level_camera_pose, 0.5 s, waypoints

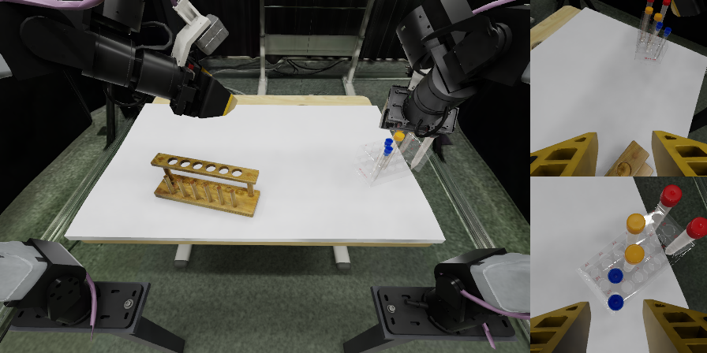R 262 290 382, 19 81 56, 95 -1 -31, 34. L -68 216 363, 76 54 35, 48 -11 -87, 35. Camera 466, -1 75 66, 100 1 0
R566572345519581556595499469034 L483554341576554535548489413035

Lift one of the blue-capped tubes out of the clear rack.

R566576349525576559592500460034 L500555341589541521525497403034
